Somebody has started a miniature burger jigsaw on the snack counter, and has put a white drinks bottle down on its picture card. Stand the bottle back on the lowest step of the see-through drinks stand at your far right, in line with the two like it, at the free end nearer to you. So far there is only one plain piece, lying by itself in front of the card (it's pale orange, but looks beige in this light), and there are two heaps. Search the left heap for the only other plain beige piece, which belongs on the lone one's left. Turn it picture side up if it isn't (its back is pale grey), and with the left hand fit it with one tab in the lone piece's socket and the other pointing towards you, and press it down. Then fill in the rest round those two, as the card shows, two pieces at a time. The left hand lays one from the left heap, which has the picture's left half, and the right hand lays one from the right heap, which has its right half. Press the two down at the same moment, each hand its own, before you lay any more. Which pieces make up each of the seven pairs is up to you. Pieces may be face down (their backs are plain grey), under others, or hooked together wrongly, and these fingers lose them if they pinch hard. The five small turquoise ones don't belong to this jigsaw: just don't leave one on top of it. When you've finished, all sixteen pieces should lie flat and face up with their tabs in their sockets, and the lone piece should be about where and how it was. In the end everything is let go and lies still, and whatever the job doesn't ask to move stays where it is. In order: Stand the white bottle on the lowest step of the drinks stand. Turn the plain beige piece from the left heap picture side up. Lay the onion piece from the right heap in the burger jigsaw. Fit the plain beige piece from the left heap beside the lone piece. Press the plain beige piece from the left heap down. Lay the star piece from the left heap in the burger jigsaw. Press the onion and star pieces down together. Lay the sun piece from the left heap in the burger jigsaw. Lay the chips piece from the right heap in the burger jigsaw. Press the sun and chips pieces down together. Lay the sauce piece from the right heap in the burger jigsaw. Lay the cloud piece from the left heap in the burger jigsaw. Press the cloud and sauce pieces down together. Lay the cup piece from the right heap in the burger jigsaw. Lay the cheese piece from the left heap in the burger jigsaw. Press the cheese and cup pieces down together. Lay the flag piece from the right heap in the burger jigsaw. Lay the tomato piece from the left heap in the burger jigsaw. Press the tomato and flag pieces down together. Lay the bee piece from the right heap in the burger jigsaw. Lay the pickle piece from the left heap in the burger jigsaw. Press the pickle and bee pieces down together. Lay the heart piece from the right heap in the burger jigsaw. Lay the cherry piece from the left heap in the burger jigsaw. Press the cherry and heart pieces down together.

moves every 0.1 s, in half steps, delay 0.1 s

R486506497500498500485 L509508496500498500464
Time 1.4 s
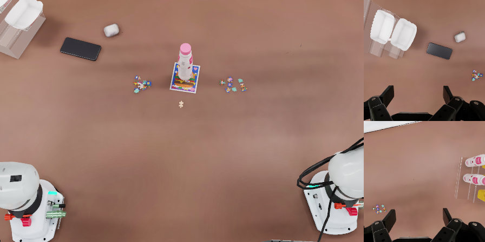C570 R646713447499600503599502490085e635663331 L372720443495600495600505501085e371663328

R472510494503496499485 L518514492500498500464
R454518489503492499485 L530524487500496500466
R440520486505490498500 L542530486503494499481
R428522477507490499500 L552534480503492499495
R423522470507490499500 L555534473503492499500
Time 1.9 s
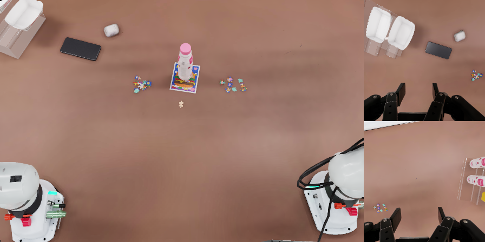C570 R640716448498600503600502494070e634663330 L375724443495600494600505501050e372663328

R418522463508490498500 L559534466504490497500
R414524461510490498500 L561534462505490498500
R413526460510490498500 L563536459505490498500
R413528460510490498500 L565538455504490497500
R435522465508494498500 L550528461504490497500
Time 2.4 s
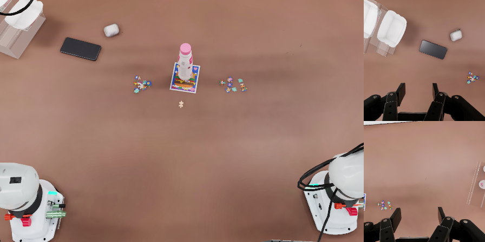C570 R624721445497600506600503503070e632661323 L385733440495600495600506505050e373662325

R436522468508494498500 L551528464505490496500
R433522469508492498500 L553528465505490496500
R440520472508494498500 L549524467505490496500
R432522470508492498500 L554528463505490496500
R426522469510492498500 L558530463505490496500
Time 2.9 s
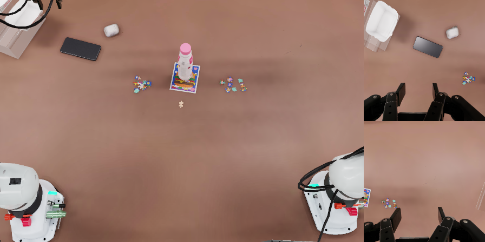C570 R610727441497600509599502511070e630659318 L394740436495600495599506509050e375661322

R432520470510494498500 L556528464505490496500
R428520468510492498500 L557530462503490495500
R424522468510492498500 L558532463503490495500
R429520471510492498500 L555530466505490496500
R426522469509492500500 L557532465505490496500
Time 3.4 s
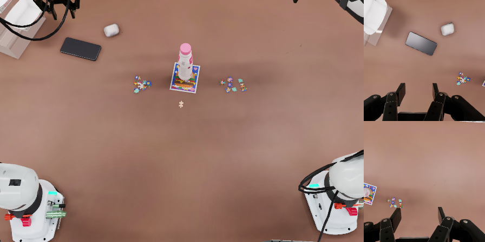C570 R596732438496599512598502519070e628659315 L403748432496600495599505513050e376660320

R424524468509492500500 L559532461505488496500
R427522470509492500500 L557530462505488496500
R425522471509492500500 L559530461504488497500
R421522469511492501500 L559532461504490497500
R427520472511492501500 L557530465505490496500
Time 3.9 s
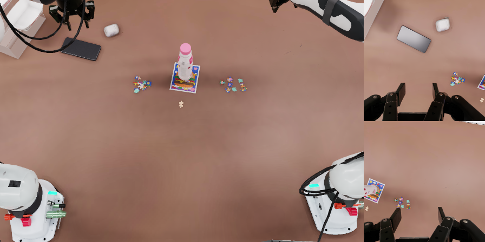C570 R580738434494599515596502527070e627659314 L413756428496600496598504518050e378660319

R424522473509492500500 L557532465505490496500
R422522472509492500500 L557534465503488495500
R426522476509492500500 L556532467502488496500
R423524479509492500500 L558534468502488496500
R421528483509490500500 L562538470503490495500
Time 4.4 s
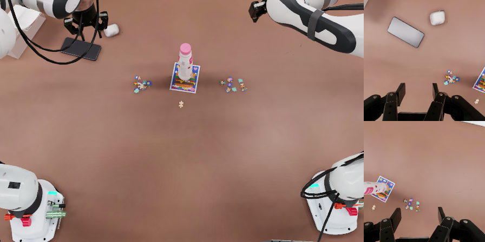C570 R565743429491598518594502535070e625659313 L423763423497600497597504523050e380660319

R426528485509492500500 L559538475503490495500
R422532488510492498500 L559542475502490496500
R420532489510490498500 L561544476502488496500
R425530492509492500500 L557540478502490496500
R422530490509492500500 L559542479502490496500
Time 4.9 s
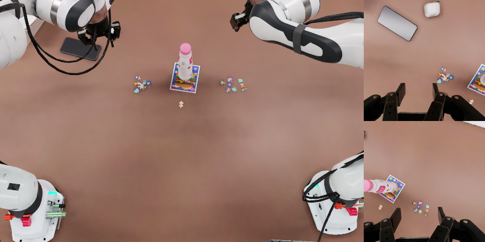C570 R550749424488597521591502542070e622659314 L432771418498600498596503527050e382661319

R421530492509490500500 L561542478502490496500
R431526493507492499500 L552536483501490498500
R425526492508492502500 L555540482501490498500
R420526493508492502500 L555542482503490499500
R433520498508494502500 L546534486503492499500
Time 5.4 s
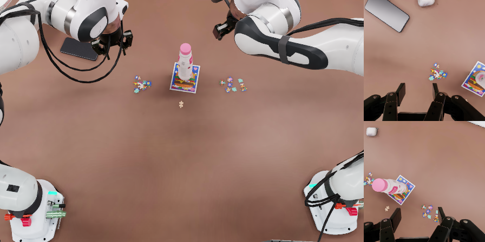C570 R536755421485596523587502549070e619661318 L442778414499600497595502532050e384662322

R428522495506492501500 L547538484503492499500
R420522496508492502500 L550538483504492500500
R413522497508492502500 L552540483504492500500
R413522497508492502500 L550540483504494502500
R429516501505494503500 L537532490505496503500
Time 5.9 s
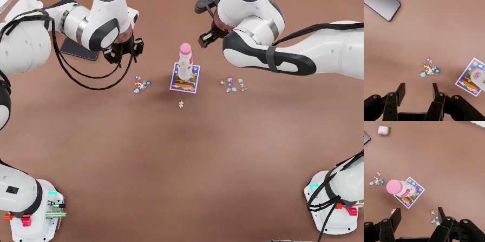C570 R524760417483595525583501555070e616662322 L451785410501600497593500536050e387664325

R438512505505496503500 L530526495505496503500
R448508508505496503500 L523520499505496503500
R452506509 L522518498505496503500
R458504507 L521514500505496503500
R462502507504500502500 L520512501505496503500
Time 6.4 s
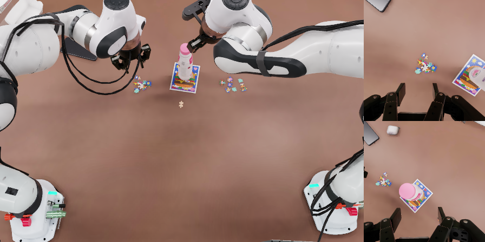C570 R515764416481595525581501559070e613664326 L456790407501600497592500538050e389665327

R464500508 L517512502505498503500
R466500509504500502500 L516510504505498503500
R467500507505500503500 L516510504505498503500
R467500507 L517510502505498503500
R471500507504500500500 L516508504
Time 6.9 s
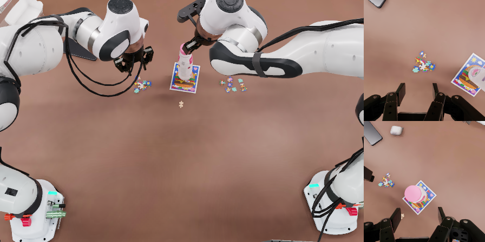C570 R511765415480595525580501560070e611665328 L458792406501600497592500539050e390666328

R477498508 L512506507
R481496510 L510502507
R484494509 L507500508
R485494510 L506500510
R487494507 L507500508
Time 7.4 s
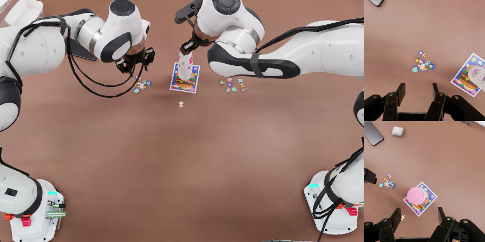C570 R509765415480594526579500561070e610666329 L459793406500600498592500540050e391666328

R491498504 L506500506
L504500505
hold
hold
R504500497
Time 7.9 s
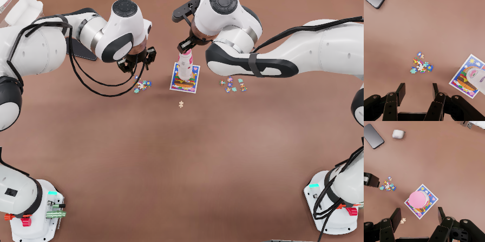C570 R507765416479594527580500560070e609666330 L460793407500600500592500540050e391667329

R504498497
R504498497
R504498497
hold
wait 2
R485520508 L500508496500500500474
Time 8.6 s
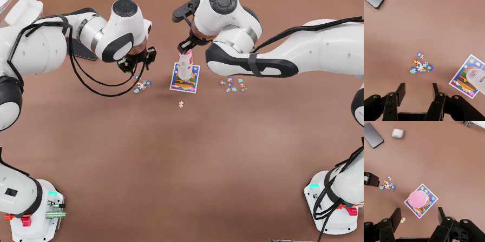C570 R508765416480594527580500560070e609667330 L460793407500600500592500540050e391667329

R466542516 L503518490500500500474
R464544517 L503520490500500500476
R461562522 L507534483500500500491
R466570529 L507544479
R473566529 L511556472
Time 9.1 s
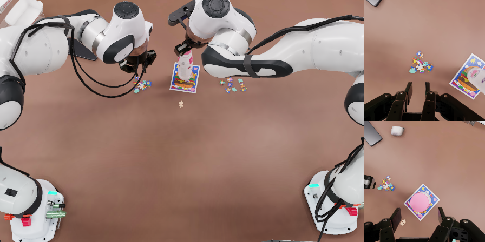C570 R505771417481595527580499560070e607669334 L461795406500600499592501540024e392668330

R480558525 L511564467
R483540518 L512568465
R488526514 L510570464
R490512510 L509568466
R491504509 L506562472
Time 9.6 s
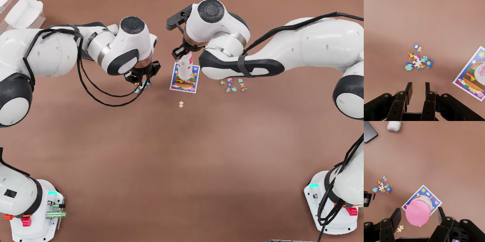C570 R503780419481595526580499560070e604673339 L464807401500600499592501540024e395671334

R491502509 L502548479
R493502510 L498538483
R494504508 L496532486
R497504505 L495526488
R498504504 L495524488
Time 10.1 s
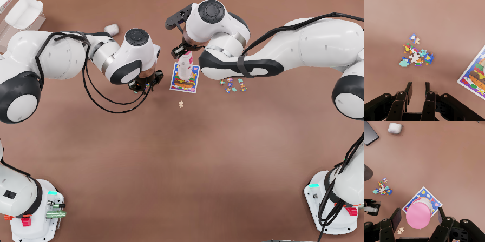C570 R502780420480594527580500560070e603673339 L466815397500600499592501540024e397674337

L493518492
L493516492
L493516492
L493518492
L492520489
